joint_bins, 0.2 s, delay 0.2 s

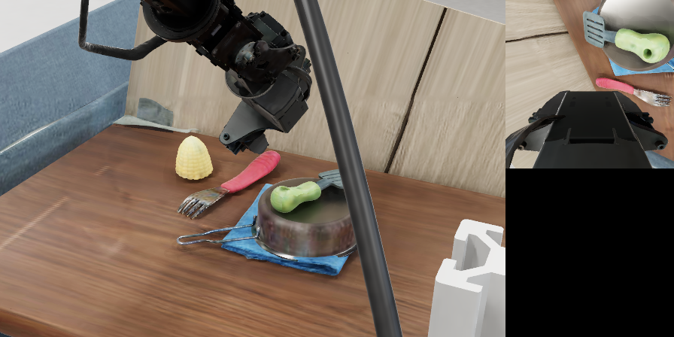R joints 1 12 22 30 10 84, 426 19 94, 73 9 -68, -65 41 -64, 44. Camera -159 -219 377, 81 36 -47, 41 -91 0

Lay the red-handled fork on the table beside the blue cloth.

131 147 91 109 174 87 227
